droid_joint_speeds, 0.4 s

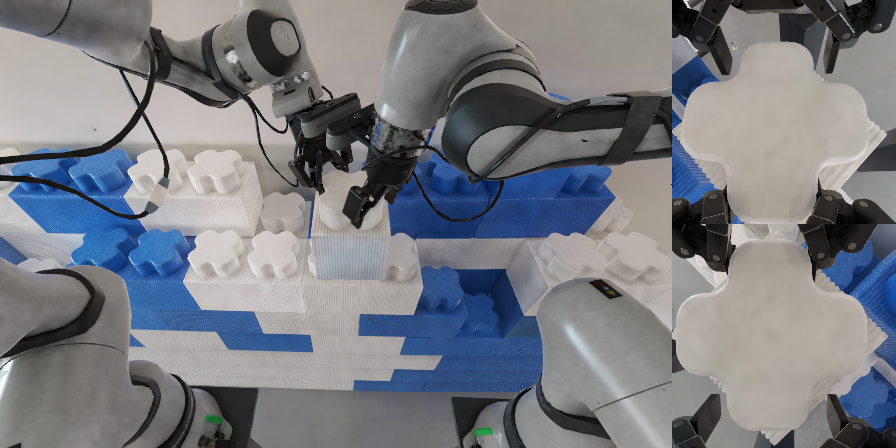R joints 106 -60 -58 -147 -52 108 33, 319 -42 1163, 10 13 -99, 71 -70 -2, 89. L joints -68 -6 44 -127 -22 112 120, 391 33 1155, -32 -33 -89, -72 69 0, 56. Camera -106 2 1603, 67 4 -74, 4 -100 -2

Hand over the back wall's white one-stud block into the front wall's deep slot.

[0.01, -0.01, 0.00, 0.00, -0.01, -0.01, 0.01, 0.00, 0.00, 0.00, 0.00, 0.00, 0.01, 0.00, 0.00, 0.82]
